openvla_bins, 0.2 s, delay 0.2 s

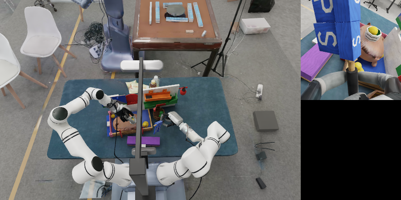R 80 154 1234, -87 35 35, -31 -94 16, 15, tips 3 100 116, -12 115 149, -15 79 83, -30 81 74, -49 81 77. L -100 134 1086, 82 56 -15, 15 4 99, 51, tips 7 86 130, 26 130 147, 27 71 84, 38 80 72, 51 86 60. Camera 1290, 0 -52 -85

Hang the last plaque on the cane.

126 128 127 130 127 122 0 128 128 128 128 128 128 128 128 128 128 128 128 128 128 128 106 134 128 127 117 126 145 128 128 128 128 128 128 128 128 128 128 128 128 128 128 128
